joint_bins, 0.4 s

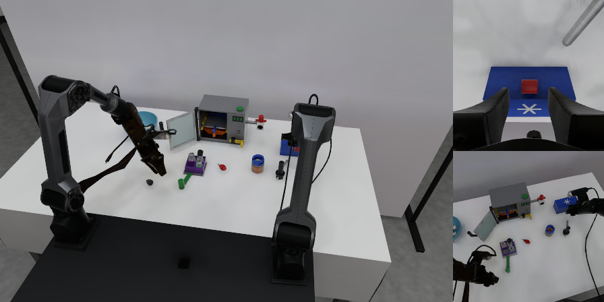R joints -10 126 -78 10 22 -17, 497 -328 89, 47 2 -88, -3 100 0, 41. L joints -13 110 -56 -34 51 48, 265 142 101, -18 -43 -88, 55 70 -45, 38. Camera -498 -229 888, 75 13 -65, 18 -98 0

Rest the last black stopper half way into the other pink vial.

128 128 128 128 128 128 107 120 126 130 151 118 161 100
